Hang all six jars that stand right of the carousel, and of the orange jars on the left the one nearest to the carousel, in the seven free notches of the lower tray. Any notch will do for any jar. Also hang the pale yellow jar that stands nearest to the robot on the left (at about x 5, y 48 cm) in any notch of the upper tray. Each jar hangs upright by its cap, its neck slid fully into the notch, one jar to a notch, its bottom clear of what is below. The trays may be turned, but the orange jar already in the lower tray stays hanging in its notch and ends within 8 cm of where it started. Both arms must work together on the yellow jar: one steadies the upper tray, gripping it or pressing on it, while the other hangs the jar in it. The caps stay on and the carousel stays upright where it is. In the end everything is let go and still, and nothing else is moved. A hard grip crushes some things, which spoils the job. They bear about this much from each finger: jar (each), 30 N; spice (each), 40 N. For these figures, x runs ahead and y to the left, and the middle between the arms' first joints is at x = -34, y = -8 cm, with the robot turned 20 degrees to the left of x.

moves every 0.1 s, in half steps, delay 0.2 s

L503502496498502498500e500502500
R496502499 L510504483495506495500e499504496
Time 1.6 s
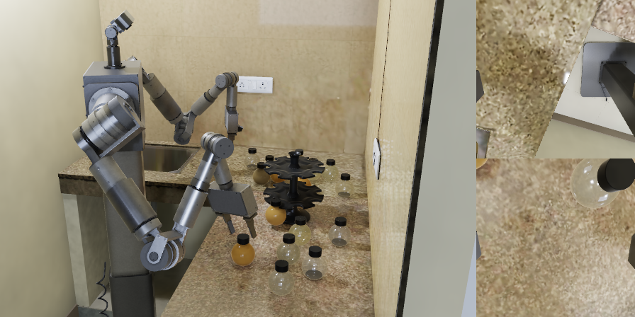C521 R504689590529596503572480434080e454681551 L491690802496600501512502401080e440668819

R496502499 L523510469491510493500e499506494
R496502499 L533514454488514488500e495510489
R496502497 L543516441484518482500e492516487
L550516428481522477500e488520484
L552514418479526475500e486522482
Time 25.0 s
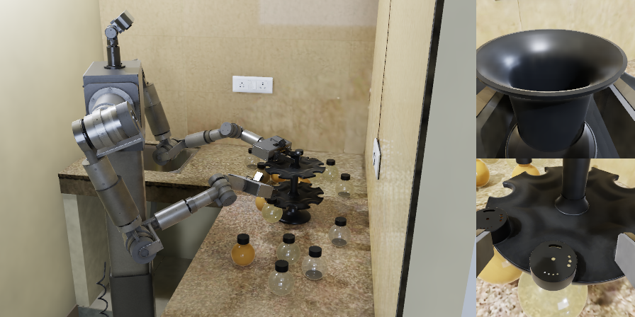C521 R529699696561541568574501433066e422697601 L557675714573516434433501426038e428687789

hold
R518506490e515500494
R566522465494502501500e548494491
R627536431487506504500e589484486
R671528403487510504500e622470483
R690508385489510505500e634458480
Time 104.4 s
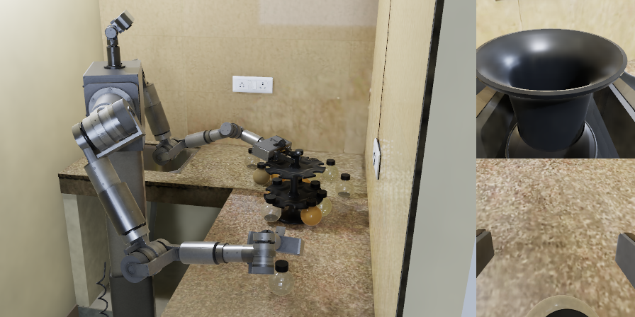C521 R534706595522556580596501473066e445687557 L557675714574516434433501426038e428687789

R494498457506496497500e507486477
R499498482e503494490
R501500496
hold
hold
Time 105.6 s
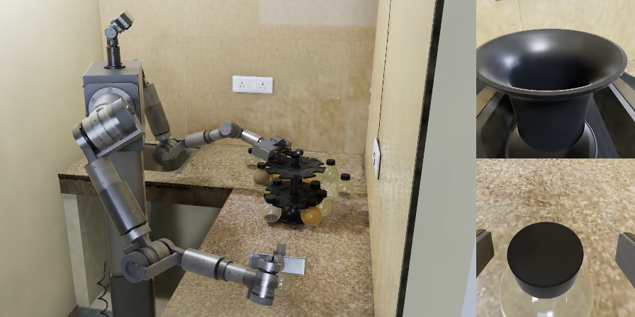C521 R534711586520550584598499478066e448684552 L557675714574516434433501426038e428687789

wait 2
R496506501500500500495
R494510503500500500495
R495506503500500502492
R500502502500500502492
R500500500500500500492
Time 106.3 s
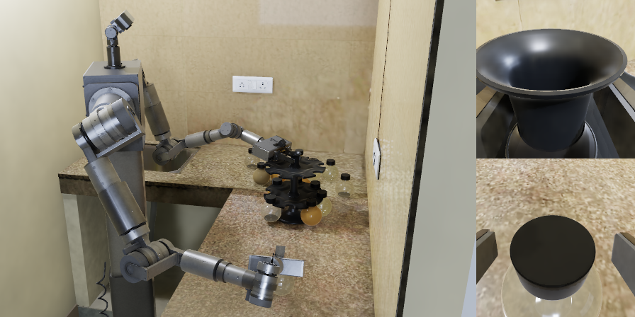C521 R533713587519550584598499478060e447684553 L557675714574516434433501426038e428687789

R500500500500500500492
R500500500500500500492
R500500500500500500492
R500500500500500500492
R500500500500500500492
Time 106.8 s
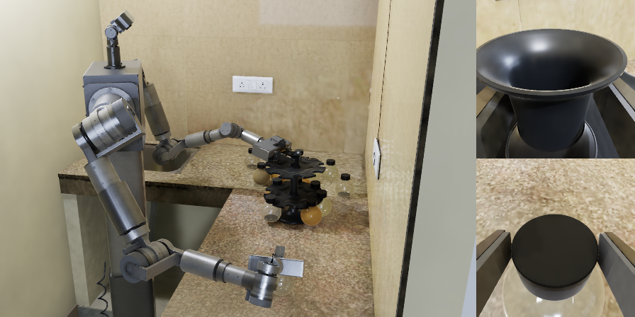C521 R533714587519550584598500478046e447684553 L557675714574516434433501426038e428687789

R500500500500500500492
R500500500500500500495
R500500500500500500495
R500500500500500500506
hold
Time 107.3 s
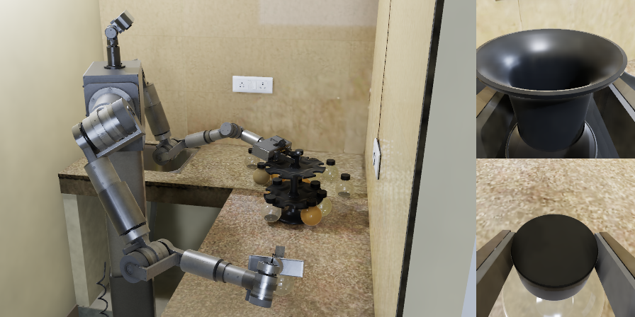C521 R533714587519550584598500478040e447684553 L557675714574516434433501426038e428687789

hold
R500488500
R500476500
R502472500
R500472500
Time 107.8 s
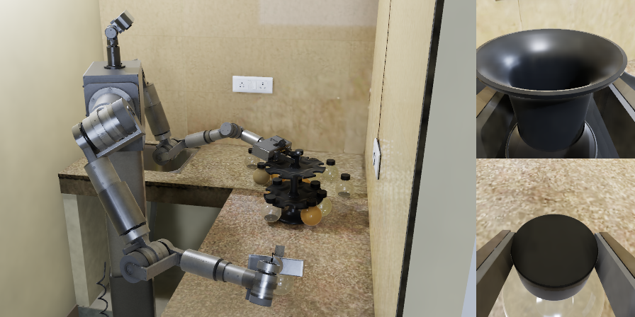C521 R532713587518551584598500478040e447684553 L557675714574516434433501426038e428687789

R500480498
R502482498
R502476500
R500470500
R500470500
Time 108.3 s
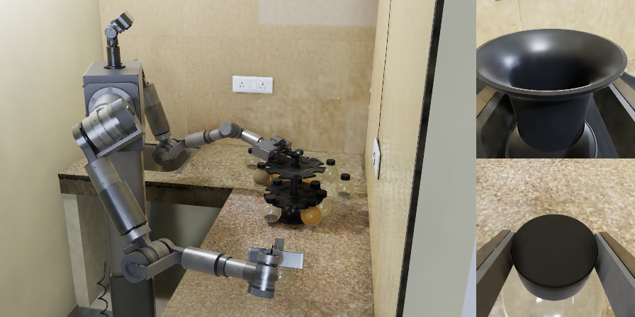C521 R532707588518551584598501479040e448684553 L557675714574516434433501426038e428687789

R502482498
R502480498
R500474498
R500470500
R502472500
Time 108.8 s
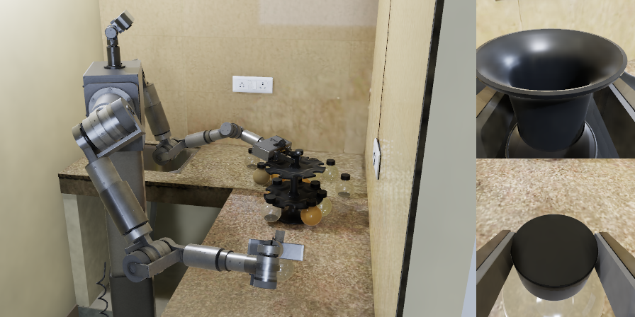C521 R532701588518551584598501479040e449683553 L557675714574516434433501426038e428687789

R502482498
R502494498
hold
hold
hold
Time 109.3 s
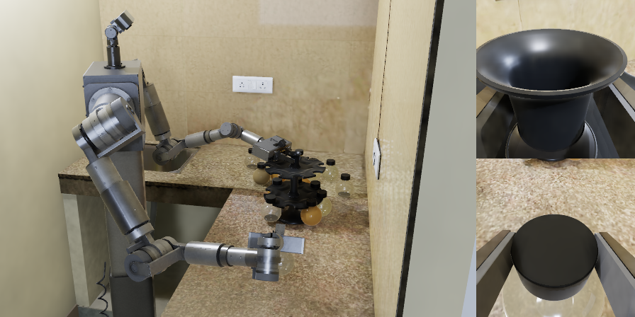C521 R532696588518551584598500479040e451683554 L557675714574516434433501426038e428687789

R507506519e501504510
R526524570502502500500e507512539
R547544638506502503500e514518575
R556554704508500503500e520520606
R550550747508498501500e520516628
R535538771506496499500e515510635
R517518771505496497500e512502633
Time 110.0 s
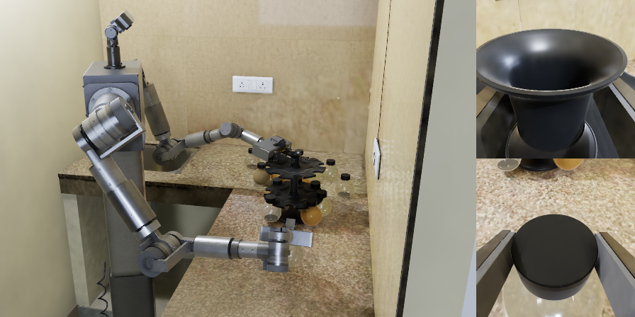C521 R544705619521548585597501475040e453686568 L557675714574516434433501426038e428687789

R498502744503494494500e506494618
R489492694503494494500e503492593
R487490623503496496500e500492559
R493494551e499496524
R499498510
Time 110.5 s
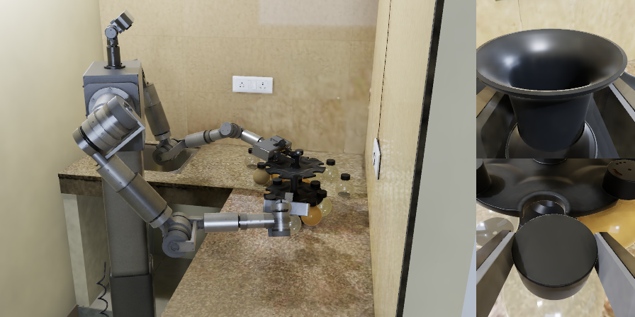C521 R548709675521545587597499477040e455686596 L557675714574516434433501426038e428687789

hold
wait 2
R497506510
R494514517
R497510520
R501502520
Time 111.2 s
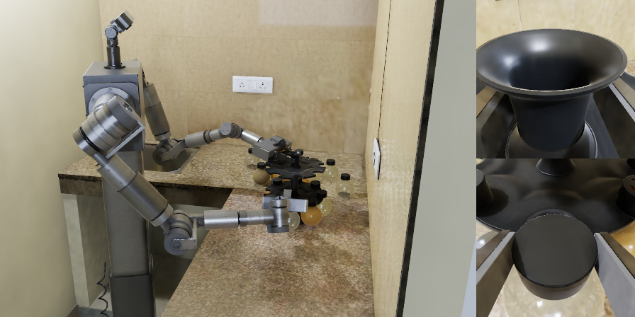C521 R547709682521545587597498478040e455686600 L557675714574516434433501426038e428687789

R503498519
R504498517
R502500514
R502500514
R502502514
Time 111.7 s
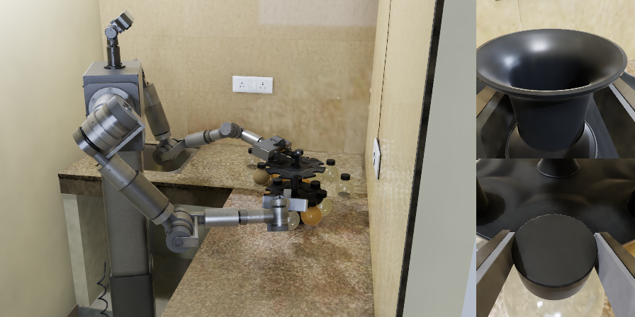C521 R547710686521545587597499478040e455685602 L557675714574516434433501426038e428687789

R502502512
R503502510
R503504510
R501504508
R499502506
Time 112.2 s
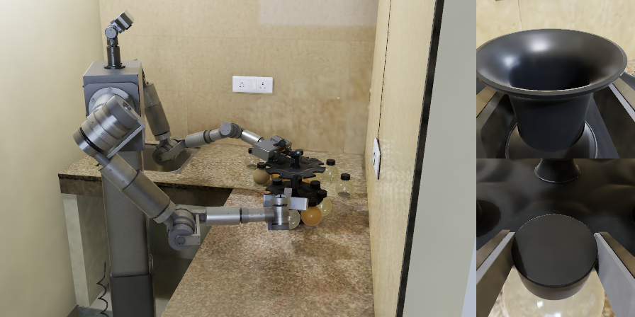C521 R548710689521545587597498478040e456684604 L557675714574516434433501426038e428687789

R493502505500504500500
R487502504500508500500
R481504505500508500500
R481502505500510500500
R483502508500510502500
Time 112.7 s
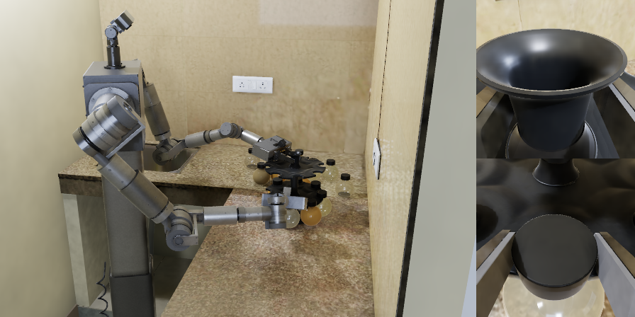C521 R548710690524545586597498474040e453685605 L557675714574516434433501426038e428687789

R481502507502508502500
R483502508502510500500
R483504508500510500500
R483502508500508500500
R483502508500508500500e472512496
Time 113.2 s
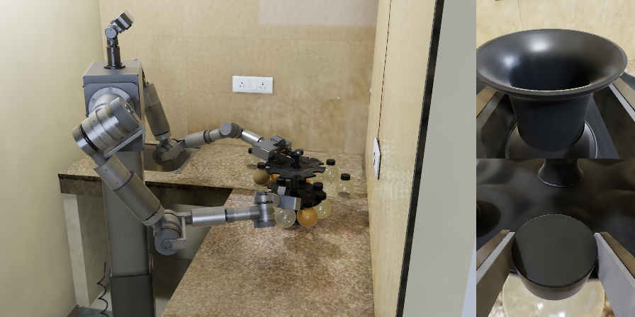C521 R544710692532544584594498465040e444689607 L557675714574516434433501426038e428687789

R482502510500510502500e473512494
R484504510500510502500
R484502510500508500500
R482500512500508500500
R484500512500510500500
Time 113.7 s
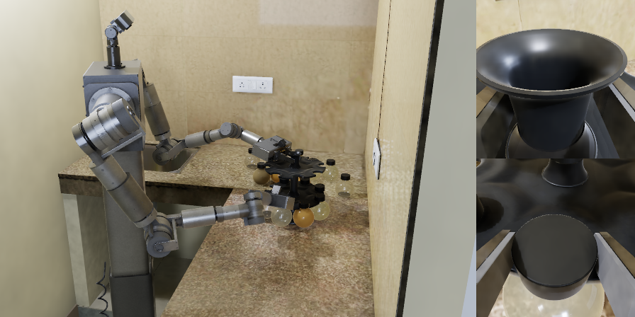C521 R541710694540544580590499456040e437692607 L557675714574516434433501426038e428687789

R484500512502510500500e474508496
R484502514502508500500e479508493
R484506510498508500500
R486500512500510502500
R484500514502508502500
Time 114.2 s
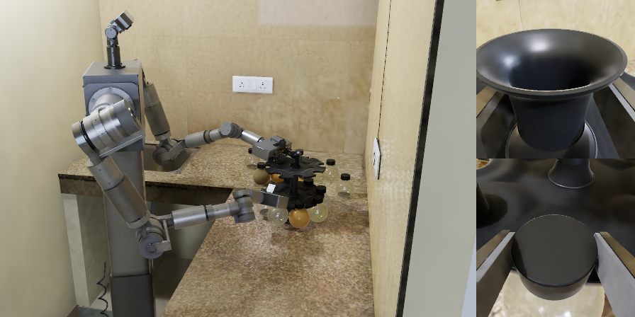C521 R538710696547544576585500448040e430693608 L558675714574516434433501426038e428687789

R486500514500508500500e480504497
R488502514500510500500e485506494
R488502512500510500500
R488502512500508500500
R491502509
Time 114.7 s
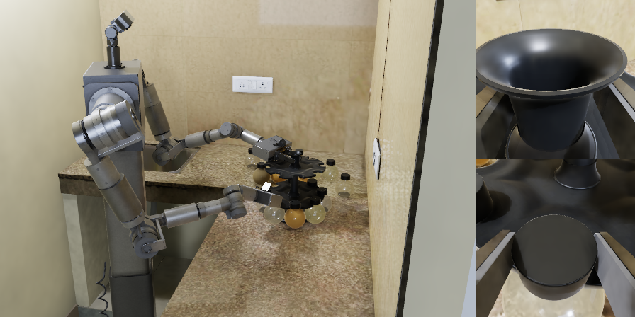C521 R535710699553544572580501441040e425694610 L558675714574516434433502425038e428687789

R491500509500504502500e497504492
R493500509500508502500e495504491
R493500509
R493502507500504500500
R495500509500506500500
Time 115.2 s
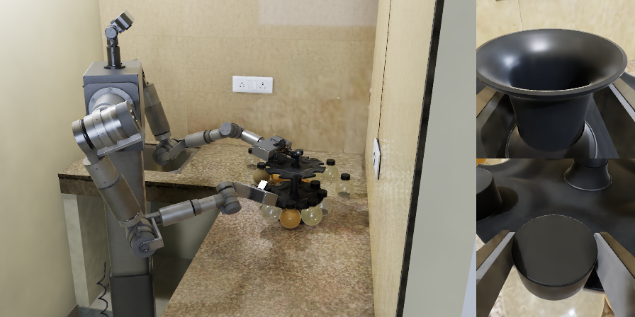C521 R532710703557544569576501435040e421694611 L558675714574516434433501426038e428687789

R492500511500506500500e497502495
R495500507e506506485
R497502504500502498500
R497502504500506498500
R495502505
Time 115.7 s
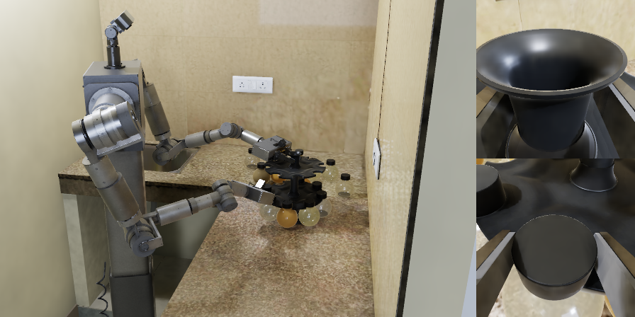C521 R531710705561544566573502432040e419695611 L557675714574516434433501426038e428687789

R495500505502504498500e504504486
R497500506e507506481
R498504502
R498502502500502500500
R498502502
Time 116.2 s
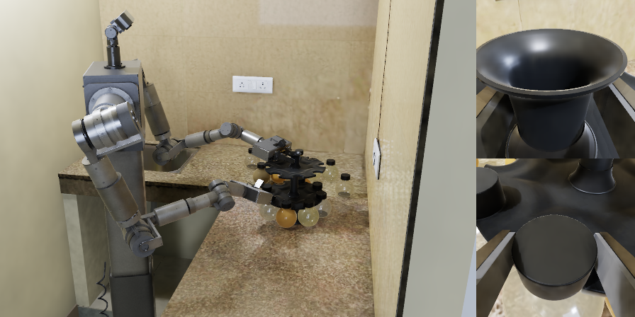C521 R530710706564542564571501429040e418695610 L557675714574516434433501426038e428687789

R497500504500502498500e503502490
R497500504500504498500e506504489
R497502504
R497502504500502498500
R497500504
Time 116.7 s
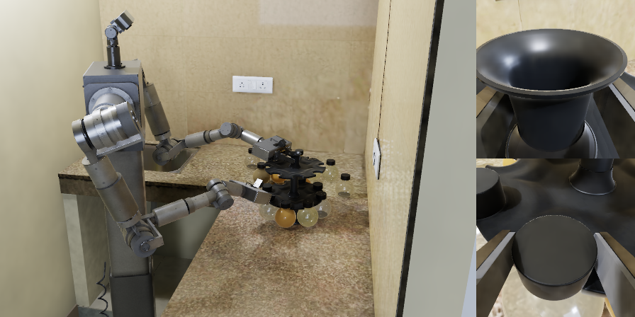C521 R530710707566541563569501427040e418695610 L557675714574516434433501426038e428687789

R500502502
R504500503500502498500
R504500501e514504484
Re517504480
hold
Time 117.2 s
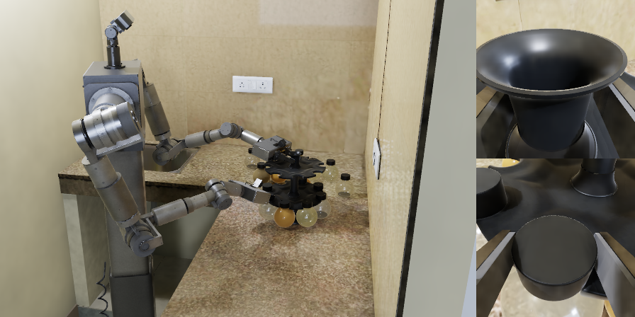C521 R530710707567540562568501427040e417695611 L557675714574516434433501426038e428687789

hold
hold
hold
R500502500500500500526
R500502500500500500526
R500502500500500500510
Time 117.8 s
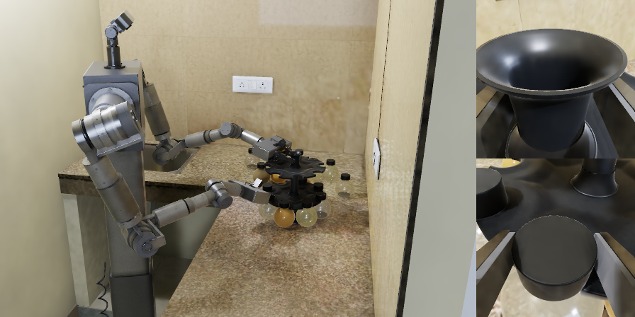C521 R530710708567540562568501426040e419696608 L557675714574516434433501426038e428687789

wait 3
R500496500
R500492500
R497484495
R491476493
R491480493e504504484
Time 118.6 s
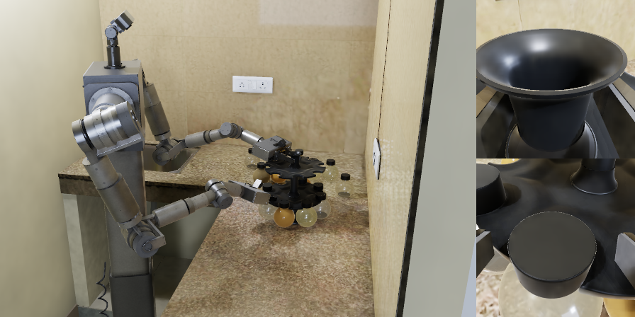C521 R530711707567541562568500426066e419696608 L557675714574516434433501426038e428687789

R491482491e507504481
R488482486
R488478488
R489480490
R495492493
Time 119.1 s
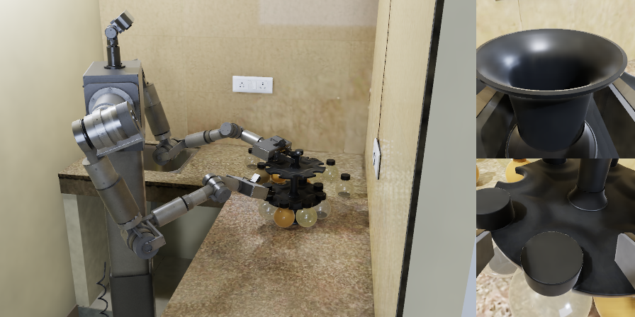C521 R527703705567540562568500427066e419696606 L557675714574516434433501426038e428687789

R498500498
hold
hold
hold
L500502500500500500528
L500502500500500500528
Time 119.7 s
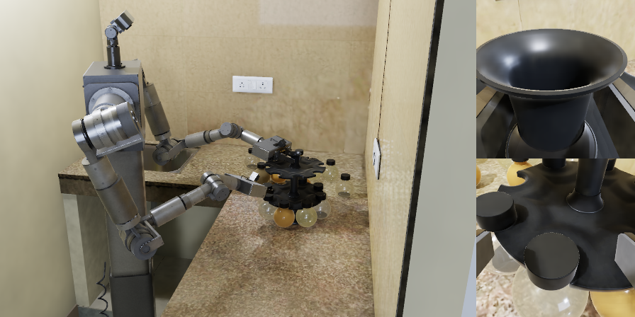C521 R526702704567540562568500426066e418697606 L557675714574516434433501426038e428687789

L502498502500500500511
hold
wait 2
L500490500
L500482500
L500488498
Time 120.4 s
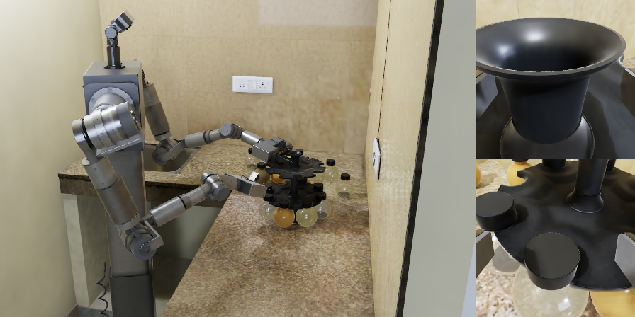C521 R526702704567540562568500426066e418697606 L557677714573517434433500426065e428687789

L500496500
hold
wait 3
L490502527498498500500e484506516
L459502591498496502500e448514565
L420500650500496502500e411512619
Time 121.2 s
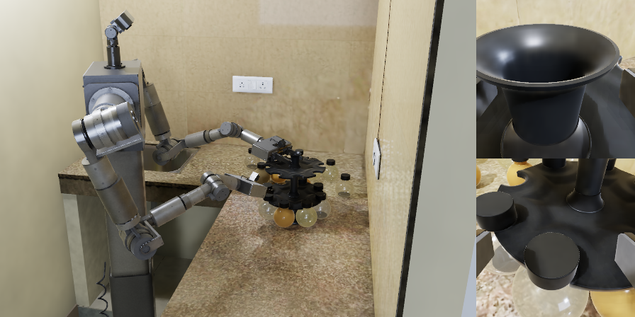C521 R526702704567540562568500426066e418697606 L557675715573517434433500426065e426687791

L392488665e389498646
L391480630504500499500e397484633
L418482577506504499500e429480591
L466498530e471490536
L493500509
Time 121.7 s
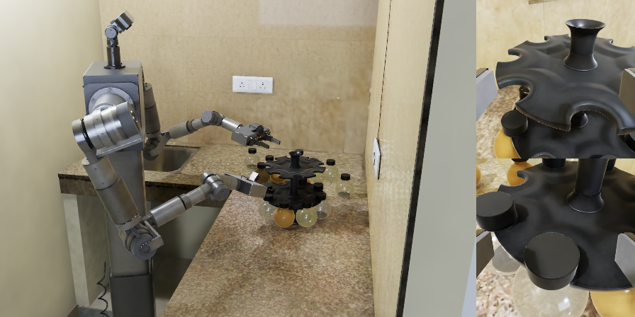C521 R526702704567540562568500426066e418697606 L535670746574516435434500425065e408688816

hold
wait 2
L506506503e503502496
L522518515506498501500e511500495
L544536534514494504500e525494495
L562548551518494504500e539492493
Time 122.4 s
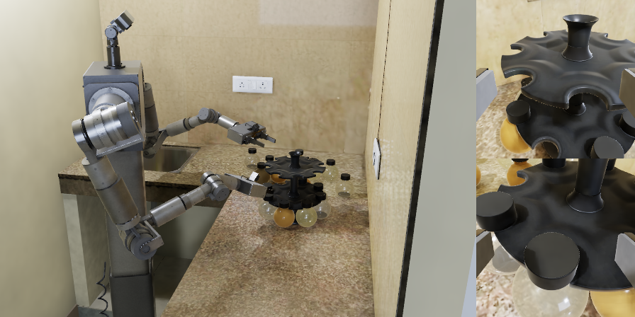C521 R526702704567540562568500426066e418697606 L533671749573518434433501426065e405686820

L572558563519494507500e550488489
L581562574519494509500e560484486
L582562578519496509500e567478485
L579562582518498513500e573472484
L572554577516500514500e577468483
